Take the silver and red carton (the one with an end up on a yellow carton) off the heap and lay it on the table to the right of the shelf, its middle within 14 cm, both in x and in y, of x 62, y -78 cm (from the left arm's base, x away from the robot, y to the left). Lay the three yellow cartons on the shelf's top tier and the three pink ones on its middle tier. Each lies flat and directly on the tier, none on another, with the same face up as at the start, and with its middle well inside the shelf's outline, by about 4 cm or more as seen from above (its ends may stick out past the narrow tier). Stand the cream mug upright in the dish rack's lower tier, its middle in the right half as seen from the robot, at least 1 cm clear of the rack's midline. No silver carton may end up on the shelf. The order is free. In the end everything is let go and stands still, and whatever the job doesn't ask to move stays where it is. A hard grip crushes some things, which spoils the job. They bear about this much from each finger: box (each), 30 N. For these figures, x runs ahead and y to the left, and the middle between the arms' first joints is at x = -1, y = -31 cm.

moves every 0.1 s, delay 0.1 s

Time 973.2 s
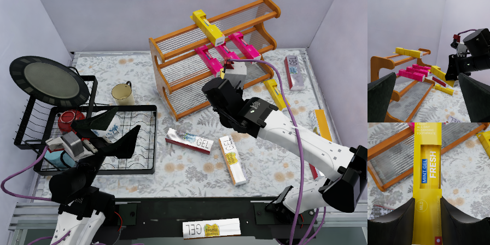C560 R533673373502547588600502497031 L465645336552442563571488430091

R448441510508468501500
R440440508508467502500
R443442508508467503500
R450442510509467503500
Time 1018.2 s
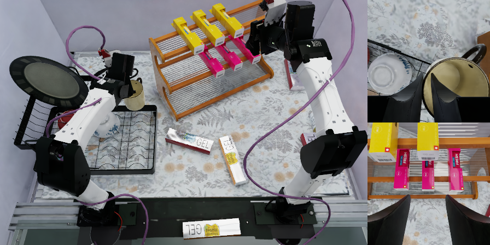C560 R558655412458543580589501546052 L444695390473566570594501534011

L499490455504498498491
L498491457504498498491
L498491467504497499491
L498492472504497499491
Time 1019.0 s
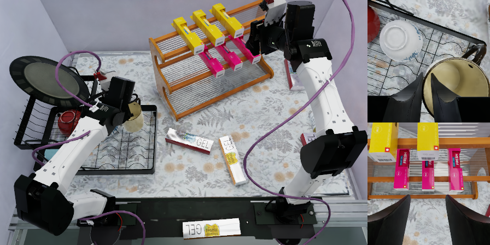C560 R558655412458543580589501546052 L444695369474567569594502534011

L498493488504498499491
L498494490504498499491
L498495491504498499491
L498495491504498499491
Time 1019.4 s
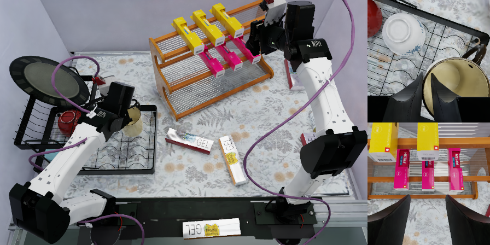C560 R558655412458543580589501546052 L444695366474568569594502534011

L499495491504498499491
L499494494504498499491
L499494497504498499491
L498494500504498500491
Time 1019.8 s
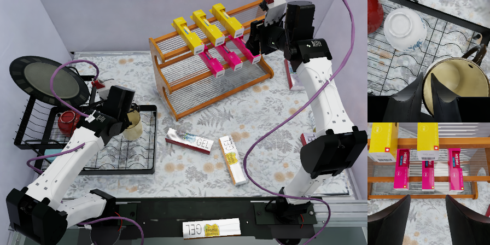C560 R558655412458543580589501546052 L444695363474568569594502534011

L499494501504498500491
L499494501504498499491
L499494502504498499491
L499494502504498499491
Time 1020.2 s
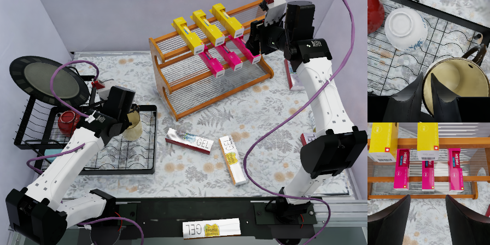C560 R558655412458543580589501546052 L444695362473567569594502534011

L499495502503499499491
L500497502
L501498502
L501499502
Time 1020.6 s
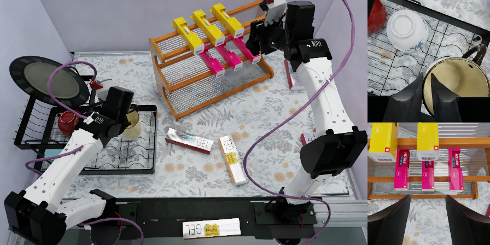C560 R558655412458543580589501546052 L443694362473566570594501535011

L501499503
L501512495506499503491
L501524487510498506491
L500526485510497507491
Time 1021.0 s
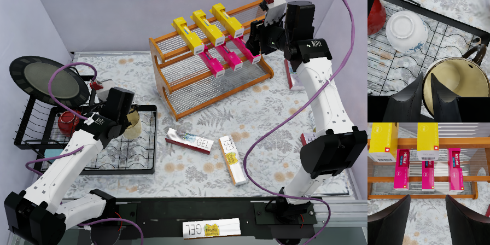C560 R558655412458543580589501546052 L444698361472563572594502535011

L498523491509497505491
L496515502509495502491
L497516505508495501491
L498515503506497501491
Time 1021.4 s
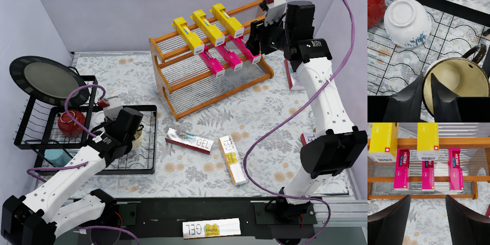C560 R558655412458543580589501546052 L443707357468558575593505536011

L500512503504498500491
L500509503504498500491
L500506503503498500491
L500506503
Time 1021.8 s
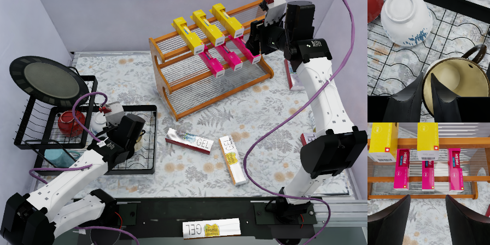C560 R558655412458543580589501546052 L443711357467556576593504537011

L500507502
L499508502
L499509501
L499507501
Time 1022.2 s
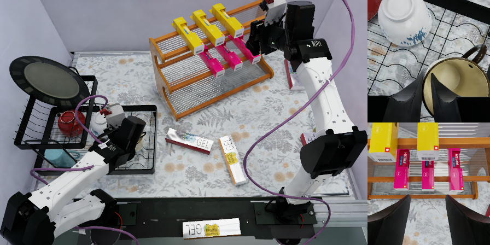C560 R558655412458543580589501546052 L443713357468555577593502538011

L499505501
L499505500
L498505499
L498505499498500502491
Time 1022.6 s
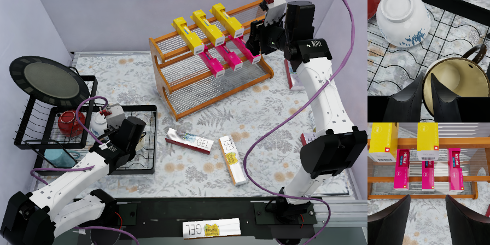C560 R558655412458543580589501546052 L444713358468554578593501538011

L498505499498500502491
L498505499498500502491
L498505498498500502491
L498505497497500502491
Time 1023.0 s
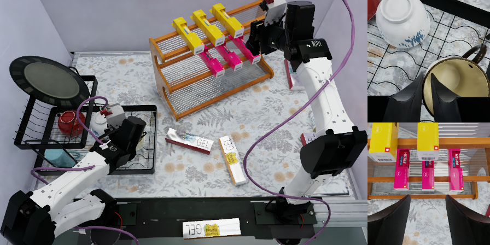C560 R558655412458543580589501546052 L444713359467553578592501538011

L498505496497500502491
L498505496497500502491
L498504496497500502531
L498504496497501502531
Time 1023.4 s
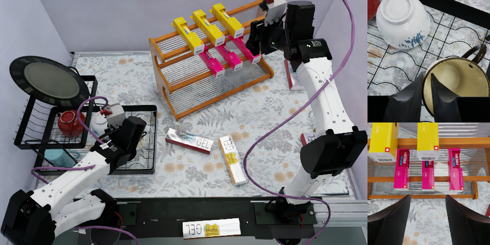C560 R558655412458543580589501546052 L444713359467553578592501539012

L498503496497501502528
L499502496497501501500
L498486498
L498470500
